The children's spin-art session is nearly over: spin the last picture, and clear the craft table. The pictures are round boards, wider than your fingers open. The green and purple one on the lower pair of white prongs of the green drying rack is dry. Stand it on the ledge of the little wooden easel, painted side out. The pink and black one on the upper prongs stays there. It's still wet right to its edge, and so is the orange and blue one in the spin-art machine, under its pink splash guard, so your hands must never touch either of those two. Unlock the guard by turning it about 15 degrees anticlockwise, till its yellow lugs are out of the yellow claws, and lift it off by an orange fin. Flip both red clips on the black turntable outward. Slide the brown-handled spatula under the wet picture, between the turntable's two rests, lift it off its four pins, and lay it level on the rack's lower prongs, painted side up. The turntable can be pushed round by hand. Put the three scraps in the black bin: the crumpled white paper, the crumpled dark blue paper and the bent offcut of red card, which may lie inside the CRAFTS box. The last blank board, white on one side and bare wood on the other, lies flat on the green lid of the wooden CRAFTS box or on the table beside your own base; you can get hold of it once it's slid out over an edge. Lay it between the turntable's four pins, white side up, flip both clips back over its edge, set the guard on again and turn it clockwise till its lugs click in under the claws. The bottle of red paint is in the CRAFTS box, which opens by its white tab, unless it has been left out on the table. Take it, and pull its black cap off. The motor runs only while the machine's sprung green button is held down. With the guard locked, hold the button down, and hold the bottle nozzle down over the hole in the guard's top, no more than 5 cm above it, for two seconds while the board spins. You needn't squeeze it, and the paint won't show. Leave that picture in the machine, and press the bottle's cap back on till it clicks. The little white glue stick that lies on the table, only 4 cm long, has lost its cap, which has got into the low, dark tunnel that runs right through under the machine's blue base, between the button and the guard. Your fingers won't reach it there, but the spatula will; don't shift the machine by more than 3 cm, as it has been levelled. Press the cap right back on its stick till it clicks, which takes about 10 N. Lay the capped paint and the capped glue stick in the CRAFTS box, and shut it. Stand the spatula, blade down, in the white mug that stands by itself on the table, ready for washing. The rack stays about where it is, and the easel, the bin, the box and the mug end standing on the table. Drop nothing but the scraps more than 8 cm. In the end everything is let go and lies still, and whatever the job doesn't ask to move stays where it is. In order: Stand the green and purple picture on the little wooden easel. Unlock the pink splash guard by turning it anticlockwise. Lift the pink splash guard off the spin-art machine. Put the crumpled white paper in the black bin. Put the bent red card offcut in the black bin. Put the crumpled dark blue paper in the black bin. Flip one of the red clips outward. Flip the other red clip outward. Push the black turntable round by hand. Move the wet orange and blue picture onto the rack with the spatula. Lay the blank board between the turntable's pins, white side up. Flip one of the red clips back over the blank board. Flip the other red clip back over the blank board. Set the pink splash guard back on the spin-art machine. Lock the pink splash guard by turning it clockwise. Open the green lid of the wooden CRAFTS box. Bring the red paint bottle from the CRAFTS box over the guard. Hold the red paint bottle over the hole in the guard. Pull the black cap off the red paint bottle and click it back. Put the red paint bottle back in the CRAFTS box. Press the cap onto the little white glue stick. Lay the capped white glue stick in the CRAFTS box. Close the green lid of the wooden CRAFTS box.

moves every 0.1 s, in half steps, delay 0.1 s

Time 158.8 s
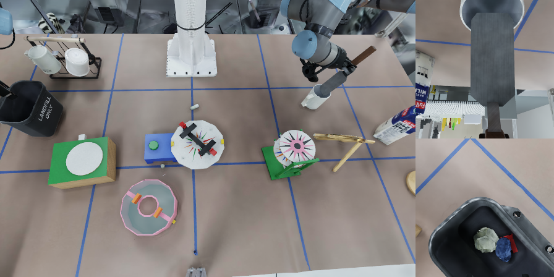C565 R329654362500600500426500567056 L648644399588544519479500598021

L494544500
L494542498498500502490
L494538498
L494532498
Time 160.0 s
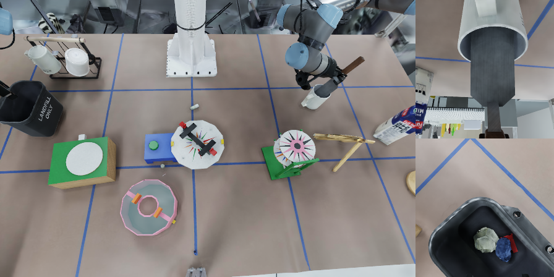C565 R329654362500600500426500567056 L647656398587546519479500598021

L498514498
L496512498
L496512500
L496510500498498502490
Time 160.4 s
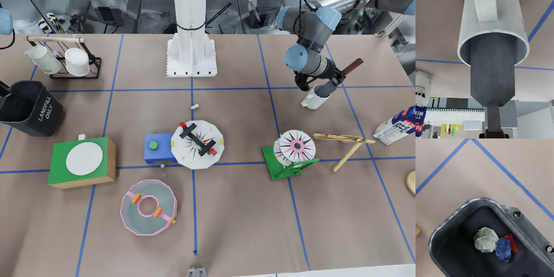C565 R329654362500600500426500567056 L647658398587546519479500598021

L496510500
L496510500
L498508500
L498508500
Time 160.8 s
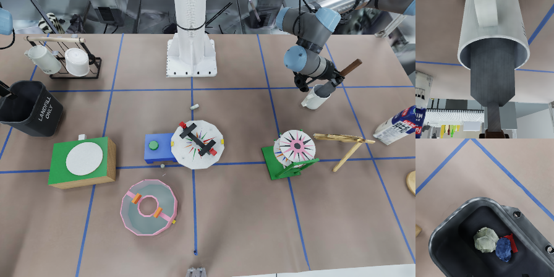C565 R329654362500600500426500567056 L646659398587546519478501598021

L498508498
L498508498
L498508498
L496510500
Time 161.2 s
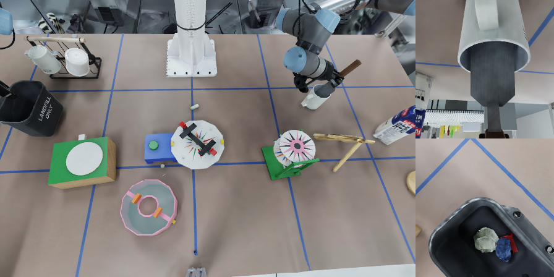C565 R329654362500600500426500567056 L647660398587546519478501598021

L496510500
L496508500
L496506500
L498502498
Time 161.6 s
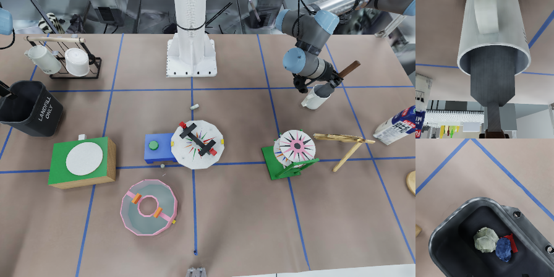C565 R329654362500600500426500567056 L646661398587546519478501598021

L498502498
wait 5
L500500500
L500502500
L500506500
L500508500
L498508500
L498508502
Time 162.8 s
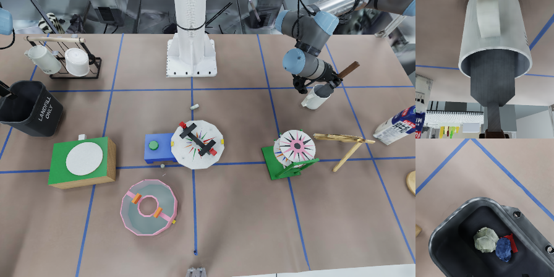C565 R329654362500600500426500567056 L646662398586547519478501598021

L498508502
L498508502
L498508502
L498508502
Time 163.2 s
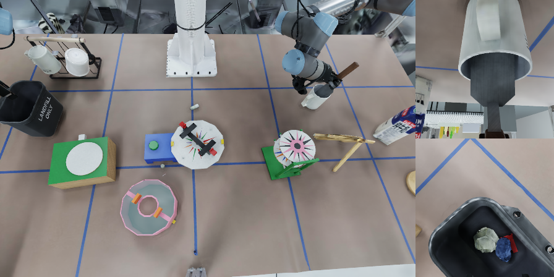C565 R329654362500600500426500567056 L646663398586547519478501598021

L498508500
L498508500
L498506500
L498504502
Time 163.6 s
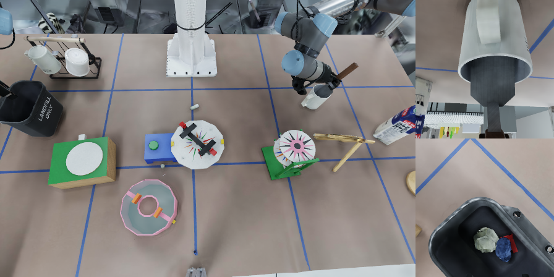C565 R329654362500600500426500567056 L646663398586547519478501598021

L498504502
hold
hold
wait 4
L502498500500500502515
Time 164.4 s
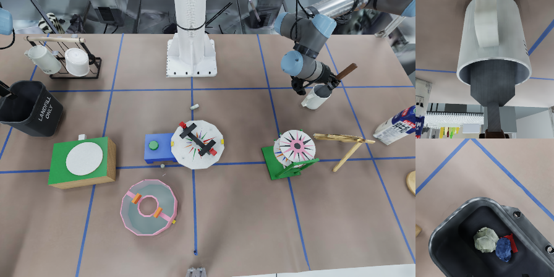C565 R329654362500600500426500567056 L646664398586547519478501598021

L502498500500500502515
L502498500500500502515
L502498500500500500515
L502498498500500500514
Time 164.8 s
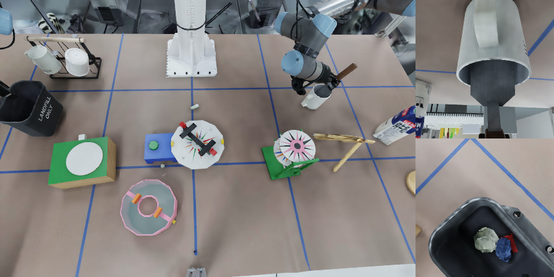C565 R329654362500600500426500567056 L646664398586547519478501598029

hold
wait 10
L478490497
L440470489
L423460484
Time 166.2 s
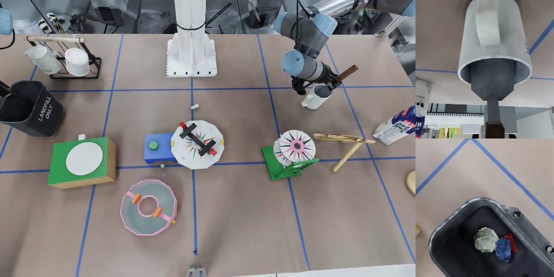C565 R329654362500600500426500567056 L645663398586547519478501598036

L431462487
L450472492
L470484495
L484492497
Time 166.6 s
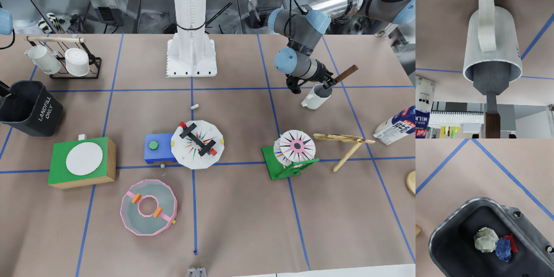C565 R329654362500600500426500567056 L637659396586547519478501598036

L492496500
L496498500
hold
hold
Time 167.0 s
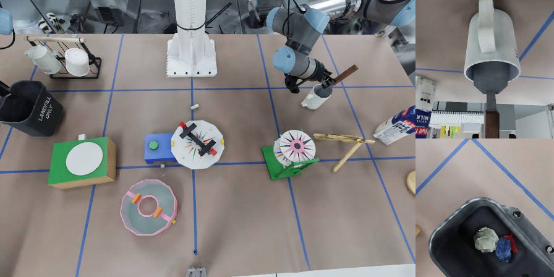C565 R329654362500600500426500567056 L636658396586547519478501598036

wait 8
R511502488500496500500
R542506462500486500500
R592514426500472502500
R651518391500456502500
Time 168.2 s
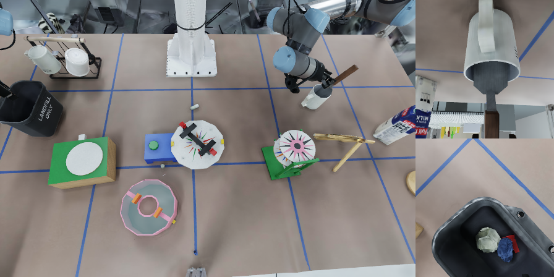C565 R332654360500600500424500565056 L636659396586547519478501598036

R713520368500442502500
R683516393500452502500
R719512392500446500500
R745506402500442500500
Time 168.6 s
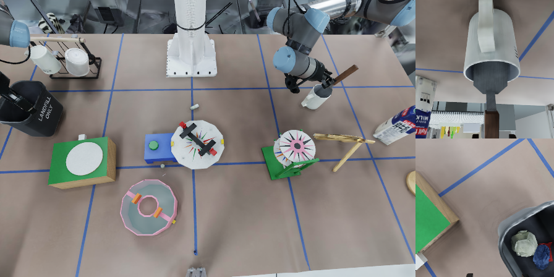C565 R351656347499600500413500550056 L636659396586547519478501598036

R700502426500454500500
R715496434500452500500
R703492450500456500500
R674492464500464498500
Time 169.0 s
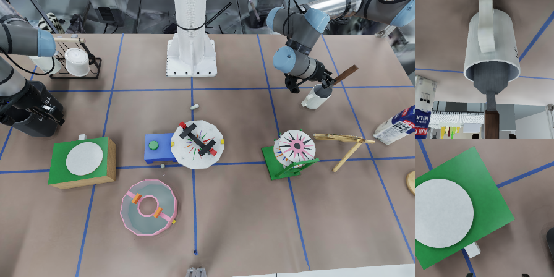C565 R380657336500600500404500528056 L636659396586547519478501598036

R625494476500474498500
R579496488502484500500
R542498494502492500500
R520500497
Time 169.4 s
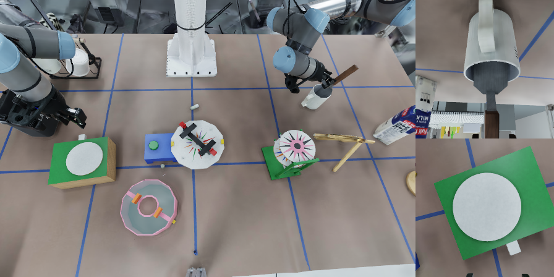C565 R394656333500600500402500519056 L636659396586547519478501598036

R510500498
R504500500
hold
hold
